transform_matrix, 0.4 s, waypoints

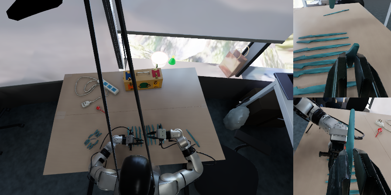R 239 -30 182, -7 98 -21, 99 10 12, 9. L 225 6 51, 7 -98 -18, -100 -6 -4, 10. Camera 42 -28 1021, 47 3 -88, 9 -100 1
right matrix: -0.142 0.987 -0.074 0.239 0.197 0.102 0.975 -0.030 0.970 0.123 -0.209 0.182; gripper: 0.009
left matrix: -0.026 -0.998 0.065 0.225 -0.178 -0.060 -0.982 0.006 0.984 -0.037 -0.176 0.051; gripper: 0.010

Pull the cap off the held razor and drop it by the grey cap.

right matrix: -0.577 0.816 -0.024 0.256 0.597 0.442 0.670 -0.080 0.557 0.372 -0.742 0.132; gripper: 0.000
left matrix: 0.192 -0.918 0.348 0.231 -0.482 -0.397 -0.781 0.120 0.855 -0.018 -0.519 0.054; gripper: 0.000
